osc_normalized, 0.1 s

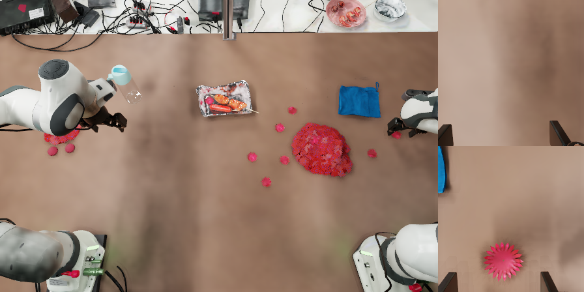R 459 -679 32, -2 0 -100, -10 -100 0, 76. L 400 416 181, 0 0 -100, 1 -100 0, 87. Camera -2 4 1070, 36 3 -93, 2 -100 -2

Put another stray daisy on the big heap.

[-0.001, -0.001, -0.006, 0.000, 0.000, 0.000, -0.73, 0.000, 0.000, 0.000, 0.000, 0.000, 0.000, -1.00]
